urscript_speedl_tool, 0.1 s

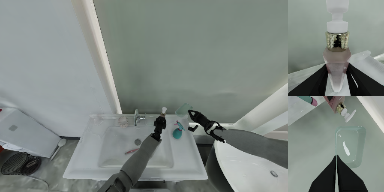R 335 566 412, -37 27 89, -76 -64 -12, 2. L 173 761 483, 36 11 92, 93 0 -37, 42. Base. Camera 1039, 1 71 71, 100 -1 0

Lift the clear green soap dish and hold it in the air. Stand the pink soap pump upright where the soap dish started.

speedl(in_tool([-0.029, 0.022, -0.002, -0.11, -0.09, -0.19]), a=5) # right
rq_move(255) # right
speedl(in_tool([-0.016, 0.001, 0.015, -0.03, 0.00, 0.00]), a=5) # left
rq_move(198) # left
set_base([0.000, 0.000, 0.00])
